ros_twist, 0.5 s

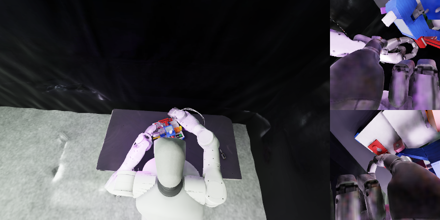R 613 -1 88, 13 3 -99, -87 -48 -13, 0, tips -32 -91 190, -30 -95 189, -18 -75 99, 1 -78 91, 19 -87 80. L 460 66 171, 31 -81 -49, 91 41 -9, 32, tips -45 75 198, -42 115 198, -17 75 101, 3 76 93, 21 82 84. Camera -86 36 1324, 53 2 -85, 8 -100 2

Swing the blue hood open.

right_twist: {linear: {x: 0.000, y: 0.000, z: 0.000}, angular: {x: 0.00, y: 0.00, z: 0.00}}
right_gripper: {position: 0.000}
right_thumb: {thumb_x: 0.000, thumb_y: 0.000, thumb_z: 0.000}
right_index: {index_x: 0.000, index_y: 0.000, index_z: 0.000}
right_middle: {middle_x: 0.000, middle_y: 0.000, middle_z: 0.000}
right_ring: {ring_x: 0.000, ring_y: 0.000, ring_z: 0.000}
right_little: {little_x: 0.000, little_y: 0.000, little_z: 0.000}
left_twist: {linear: {x: -0.019, y: -0.026, z: -0.011}, angular: {x: 0.04, y: -0.06, z: 0.01}}
left_gripper: {position: 0.035}
left_thumb: {thumb_x: 0.000, thumb_y: 0.000, thumb_z: 0.000}
left_index: {index_x: 0.000, index_y: 0.000, index_z: 0.000}
left_middle: {middle_x: 0.000, middle_y: 0.000, middle_z: 0.000}
left_ring: {ring_x: 0.000, ring_y: 0.000, ring_z: 0.000}
left_little: {little_x: 0.000, little_y: 0.000, little_z: 0.000}
